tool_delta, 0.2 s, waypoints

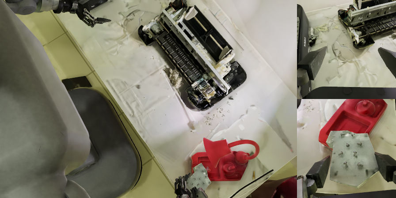R 171 1043 -78, 43 78 45, 67 7 -74, 75. L -150 918 536, 79 58 20, 24 2 -97, 88. Camera 1103, 0 98 22, 100 0 0

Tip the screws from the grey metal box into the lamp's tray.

R506501499500496500458
